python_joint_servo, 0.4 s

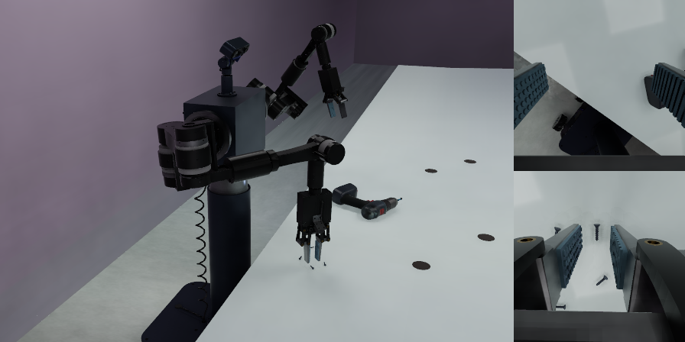R joints 4 38 -98 93 93 97, 429 -287 42, 0 0 -100, -76 -65 0, 25. L joints -53 -8 -114 78 -124 119, 344 493 269, 29 -2 -96, 62 -76 21, 84. Torso joints 81. Base. Camera 755 -1743 853, -31 89 -34, 95 33 0
right.servo_j([0.076, 0.671, -1.719, 1.628, 1.624, 1.691])
right.gripper.move(0.025)
left.servo_j([-0.920, -0.144, -1.990, 1.355, -2.158, 2.086])
left.gripper.move(0.084)
torso.move(0.081)
base.move(0.000, 0.000, 0.000)

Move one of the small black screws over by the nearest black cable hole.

right.servo_j([0.053, 0.672, -1.723, 1.617, 1.609, 1.690])
right.gripper.move(0.027)
